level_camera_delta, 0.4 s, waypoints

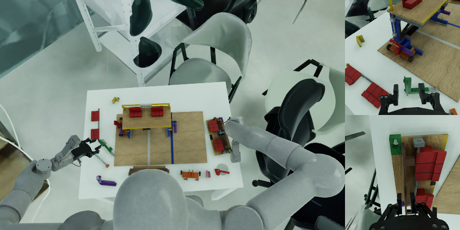R 257 1210 428, 0 97 26, -98 4 -18, 15. L -379 1189 364, 64 50 59, 67 1 -74, 37. Camera 1278, 0 92 40, 100 1 0

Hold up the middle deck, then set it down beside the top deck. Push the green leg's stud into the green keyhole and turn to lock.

R499519504501499499499 L505540504499500500501
